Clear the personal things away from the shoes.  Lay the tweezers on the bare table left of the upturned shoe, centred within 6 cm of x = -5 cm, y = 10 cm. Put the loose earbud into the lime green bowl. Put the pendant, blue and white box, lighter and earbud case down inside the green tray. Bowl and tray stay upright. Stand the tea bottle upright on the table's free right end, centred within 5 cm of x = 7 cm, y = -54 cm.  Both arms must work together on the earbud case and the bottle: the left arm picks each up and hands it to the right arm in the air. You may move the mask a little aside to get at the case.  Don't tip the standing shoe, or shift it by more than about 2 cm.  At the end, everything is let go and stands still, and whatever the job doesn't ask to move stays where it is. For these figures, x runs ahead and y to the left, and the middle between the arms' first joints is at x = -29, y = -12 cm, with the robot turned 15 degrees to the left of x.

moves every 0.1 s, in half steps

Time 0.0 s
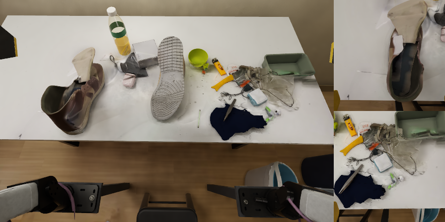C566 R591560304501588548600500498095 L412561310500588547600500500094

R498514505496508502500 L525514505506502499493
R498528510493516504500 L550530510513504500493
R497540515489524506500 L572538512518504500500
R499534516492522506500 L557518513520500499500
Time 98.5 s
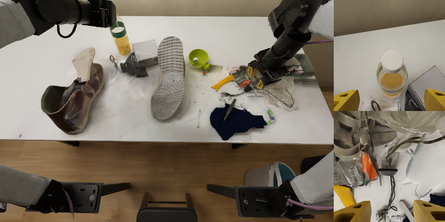C566 R577618328500600498536498407037 L452581367517559579598499480058

hold
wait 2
R502516508500500500495
R503532514500500500495
R503548514
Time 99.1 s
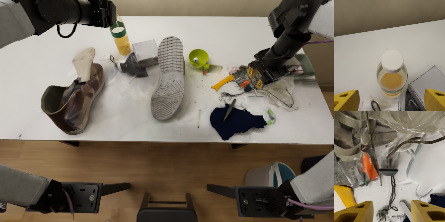C566 R577619328500600499536499407033 L452581367517559579598499480058

R502560512
R503566505
R502560504
R503552505
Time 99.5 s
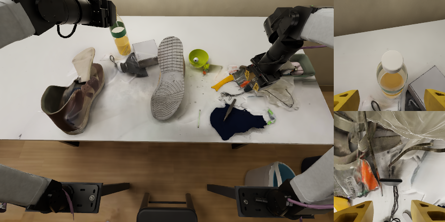C566 R577624329500600499536499407033 L452581367517559579598499480058

R501546506
R503544505
R504544503
R503546501
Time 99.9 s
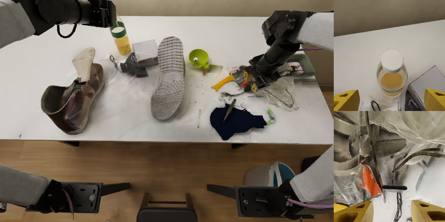C566 R577627329500600500536500407033 L452581367517559579598499480058

R502542499
R502540499
R502536499
R502534499
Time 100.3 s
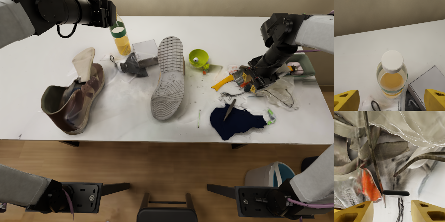C566 R577628330500600500536500407033 L452581367517559579598499480058

R503532496
R503530496
R503530496
R503530496
R503530496
R503530496
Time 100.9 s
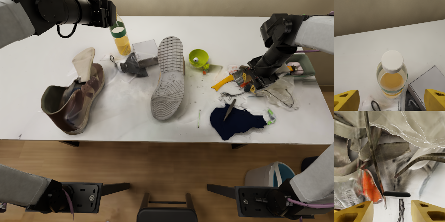C566 R577629330500600501536501407033 L452581367517559579598499480058

R503530496
R502524495
R503514496
hold
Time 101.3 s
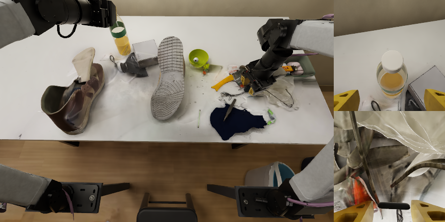C566 R577632329500600498536498407033 L452581367517559579598499480058

hold
hold
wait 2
R500500500500500500495
R500500500500500500495
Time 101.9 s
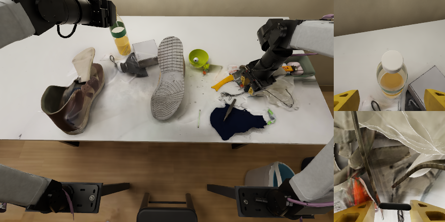C566 R577633329500600498536498407029 L452581367517559579598499480058

R500500500500500500495
R500500500500500500495
R500500500500500500495
R500500500500500500495
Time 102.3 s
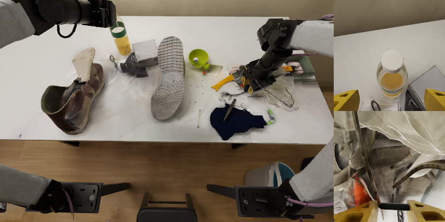C566 R577633329500600498536499407025 L452581367517559579598499480058

R502500499500500500495
R501500497500500500495
R499500498500500500508
hold
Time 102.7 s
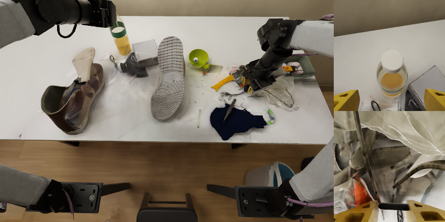C566 R577633329500600498536499407024 L452581367517559579598499480058

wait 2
R501472497
R502444499
R502418499
R501394502
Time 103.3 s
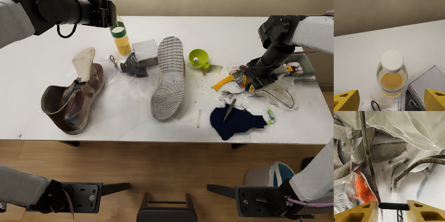C566 R577629329500600496536497407024 L452581367517559579598499480058

R500410500
R498432496
R501456493
R500468496
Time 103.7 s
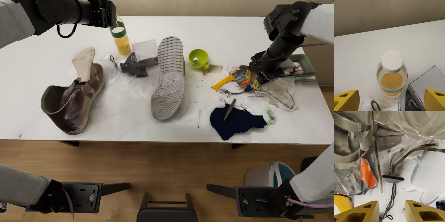C566 R577623329500600496536496407023 L452581367517559579598499480058

R501470502
R498470505505498502508
R499470507507498501500
R499470507507500501500
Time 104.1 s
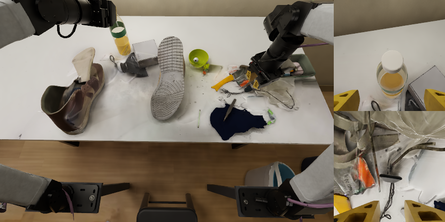C566 R577623328500600495536496407021 L452581367517559579598499480058

R499470507507500501500
R499470507507500501508
R499470507507500501500
R499470507507500501500
R499470507507500501508
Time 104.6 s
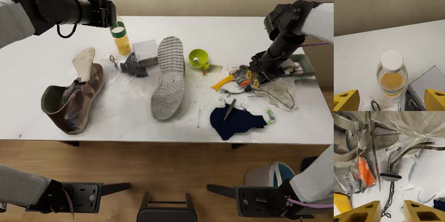C566 R577621329500600496536496407019 L452581367517559579598499480058

R499474507507500501500
R499486503
R498496501
R498500501498500501508
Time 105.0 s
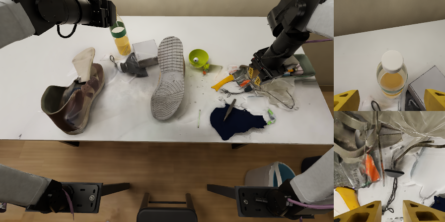C566 R577619329500600499536499407018 L452581367517559579598499480058

hold
hold
hold
hold
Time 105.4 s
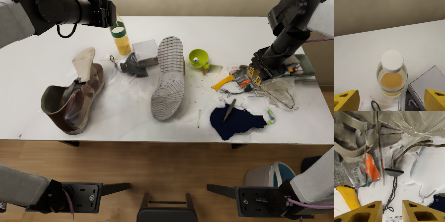C566 R577618329500600498536499407017 L452581367517559579598499480058

hold
R498504501
R500504500
R499506498
R499506498
R499530498500502500519
R500548496500504500519
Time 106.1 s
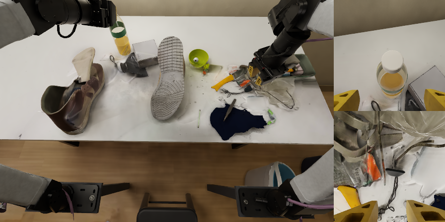C566 R577619329500600499536499407030 L452581367517559579598499480058

R500560496498504501511
R500558496498506501500
R499552503500508500500
R500554500500508500500
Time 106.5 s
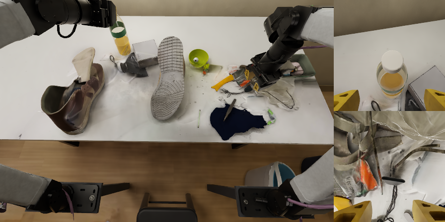C566 R577624329499600499535499406035 L452581367517559579598499480058

R501550497498508501500
R501546497498506501500
R501542497
R500542496
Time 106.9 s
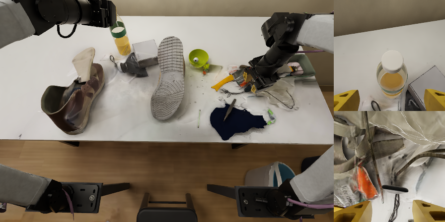C566 R577628329499600500533500406035 L452581367517559579598499480058

R501538493
R501538493
R501538493
R501534493
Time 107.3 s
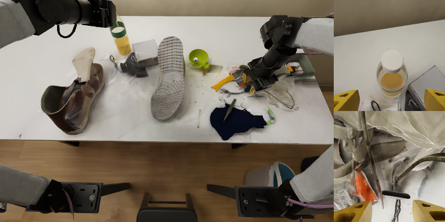C566 R577630329499600501533501406035 L452581367517559579598499480058

R501532493496502500500
R501528493
R502526490496502500500
R502526490494502501500
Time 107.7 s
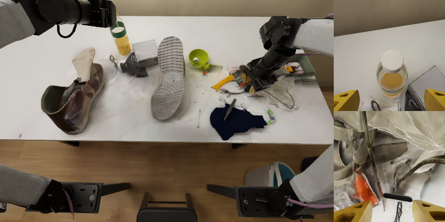C566 R577630329499600501533501406035 L452581367517559579598499480058

R501526488493502499500
R502524490494502501500
R502524490494502501500
R502524490494502501500
R502524490494502501500
R502524490496502500500
R502520490
R502512495
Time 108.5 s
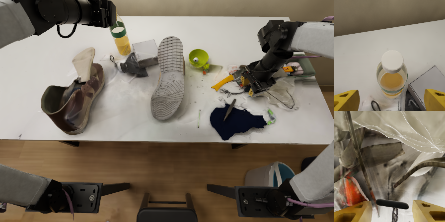C566 R577633328499600499533499406035 L452581367517559579598499480058

R502506499
R502506499
R502506499
R502506499
R502506499
R502506499
R501506497
R501506497
R502506499
R501506497
R505508497
R508508498
R507508496497502499495
R507508496497502499495
R504508495497502499492
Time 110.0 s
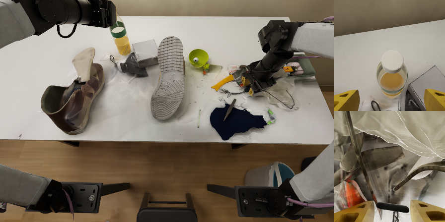C566 R577633328499600499532499405030 L452581367517559579598499480058

R503506496497502499492
R504506498497502499492
R504506498497502499492
R504506498499502498492
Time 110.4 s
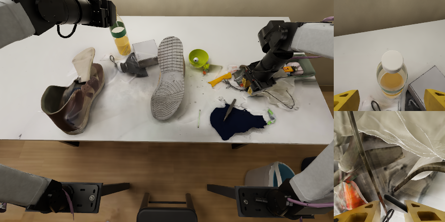C566 R577633328499600499532499405019 L452581367517559579598499480058

R504504498499502498492
R504506498499502498492
R505506497499502498494
R504506495497502499494
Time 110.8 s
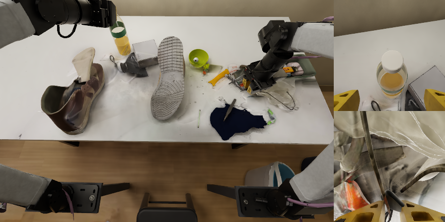C566 R577633329499600499532500405012 L452581367517559579598499480058

R504506495497502499495
R504506495497502499495
R503506494497502499495
R503508494497502499506
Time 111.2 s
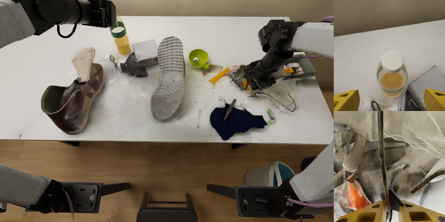C566 R577633329499600500532500405010 L452581367517559579598499480058

R503508494
R503508494
R503508494
R503508494
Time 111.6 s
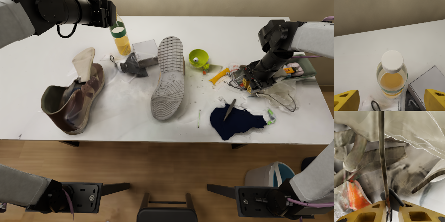C566 R577633329499600500532500405010 L452581367517559579598499480058

R503508494
R503508494
R503508494
R503508494
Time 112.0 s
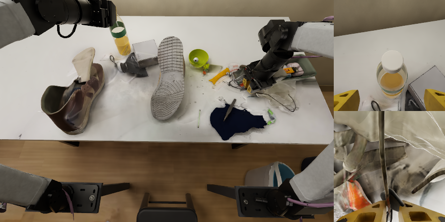C566 R577633329499600500532500405010 L452581367517559579598499480058

R503508494
R503506494
R503506494
R503506494
R503506494
R503506494
R503506494
R503506494
R503506494
R503506494
R503506494
R503506494
R503506494
R503506494
R503506494497500499516
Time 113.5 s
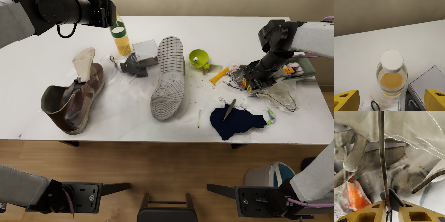C566 R577633329499600499532500405013 L452581367517559579598499480058

R503506494497500499516
R503504496497500499511
R499492507
R499492507
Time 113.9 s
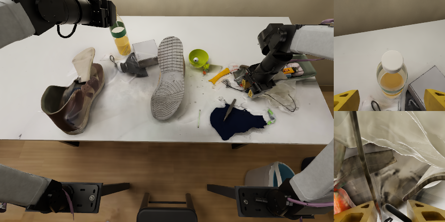C566 R578635327499600497531497405026 L452581367517559579598499480058

R499490507
R499474507
R499456507
R498440508
R496424514506498499500
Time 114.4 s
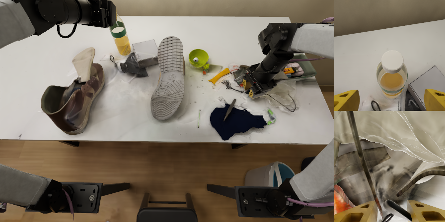C566 R578633326499600494531495405026 L452581367517559579598499480058

R492418520509486500500
R486418521509476500500
R480422522509462500500
R474424523509450500500
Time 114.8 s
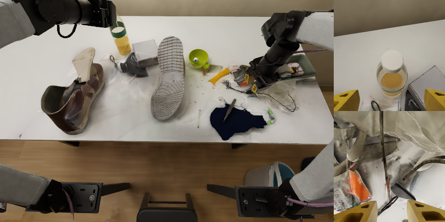C566 R577627328499600494537495407026 L452581367517559579598499480058

R467430522509442500500
R462434522509438500500
R463438520507438501500
R466442521507438501500
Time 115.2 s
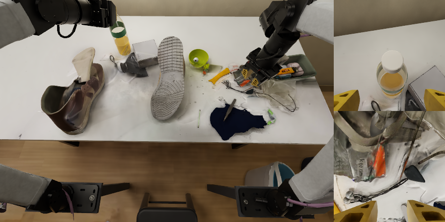C566 R574621331499600496556497417026 L452581367517559579598499480058

R466446521504438500500
R465450519504438500500
R471460513502452499500
R479468507504466500500
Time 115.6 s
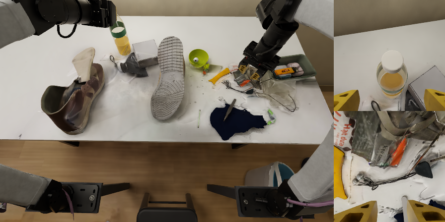C566 R570617333499600497574498433026 L452581367517559579598499480058

R487474505504478500500
R489478506504484500500
R489478506504486500500
R489478508506488499500
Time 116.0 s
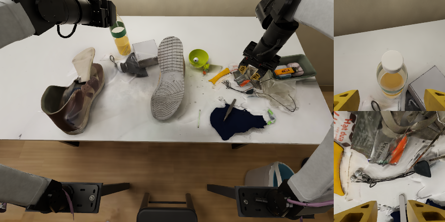C566 R570616333499600495577498437026 L452581367517559579598499480058

R489476508506490499500
R489478508506490499500
R487478509507490501500
R488478511507490501500
R488478511507490501500
R488478511507490501500
R488478511507490501500
R486482507507506501500
R487488505506522499500
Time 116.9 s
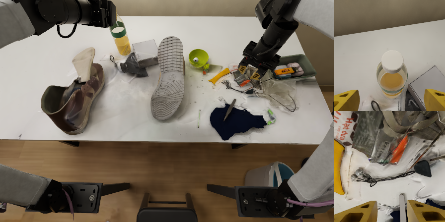C566 R570616333500600496577498436026 L452581367517559579598499480058

R488496502506538499500
R491500500506550499500
R494504497506556499500
R494502497506558499500
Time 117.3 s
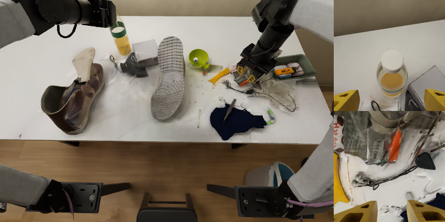C566 R569619332500600494562496422026 L452581367517559579598499480058

R493498499509560500500
R492494502509560500500
R492492502511560499500
R492490502511560499500
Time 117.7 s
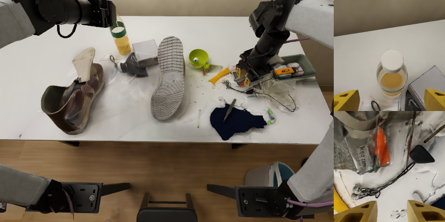C566 R568622330500600493538494408026 L452581367517559579598499480058

R491490500511560499500
R492488502511560499500
R492486502512560498500
R492486502512560498500
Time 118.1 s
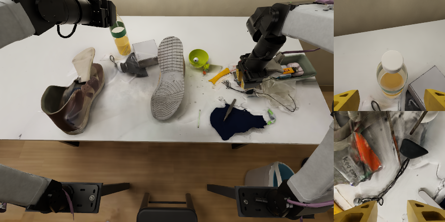C566 R568625329500600493512493401026 L452581367517559579598499480058

R491486500511562499500
R492488502511562499500
R494488501511562499500
R493490499511560499500
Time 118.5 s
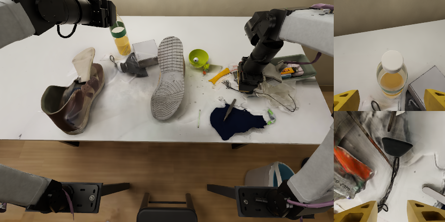C566 R567627328500600493483493402026 L452581367517559579598499480058

R492500502511544499500
R494506506512528501500
R495510507512516501500
R496504509512508501500
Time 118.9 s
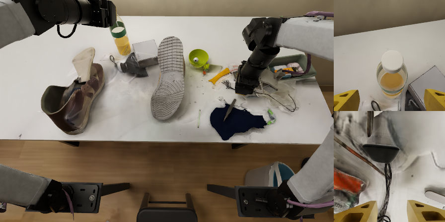C566 R567631327500600494470494405026 L452581367517559579598499480058

R497502511509506500500
R496500509509504500500
R497504506507504501500
R496506502
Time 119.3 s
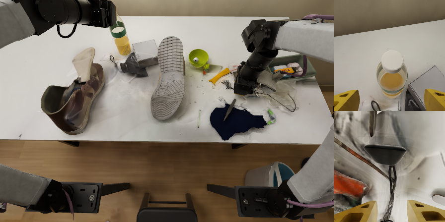C566 R567633328499600497469497405026 L452581367517559579598499480058

R496506502
R497508504
R496508502
R496508500
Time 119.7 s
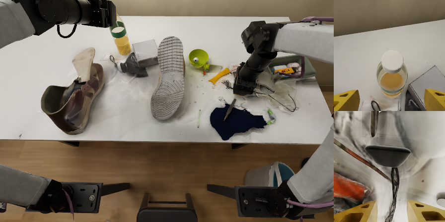C566 R567634329499600498469498405026 L452581367517559579598499480058

R497506499
R496504497
R496504497
R496504497
